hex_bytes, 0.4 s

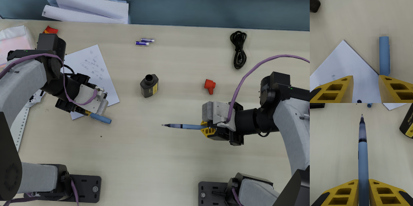R 129 686 145, -77 64 2, 6 3 100, 10. L -174 735 226, 43 90 -6, -37 12 -92, 28. Camera 796, 0 96 29, 100 0 0

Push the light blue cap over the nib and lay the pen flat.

7FB7EB800800800800FFF7B083A82F7A07D67E4B5F
